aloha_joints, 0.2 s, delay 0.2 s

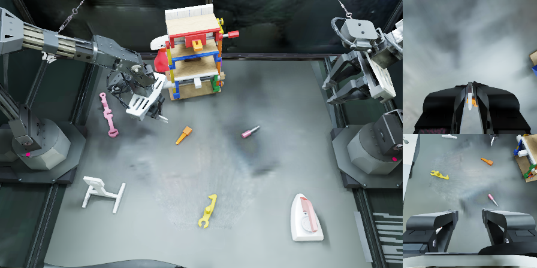R joints 1 -52 32 -1 72 2, -5 -257 315, -1 60 -80, 100 0 -1, 31. L joints 20 1 34 -1 49 -137, 103 149 74, 1 -10 -99, 92 -39 5, 4. Camera -428 0 810, 54 2 -84, 2 -100 -1
[0.344, 0.025, 0.587, -0.021, 0.851, -2.394, 0.06, 0.026, -0.905, 0.555, -0.015, 1.262, 0.043, 0.52]

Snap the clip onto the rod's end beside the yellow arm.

[0.108, 0.052, 0.251, 0.433, 1.412, -2.547, 0.00, 0.026, -0.905, 0.555, -0.015, 1.262, 0.043, 0.52]
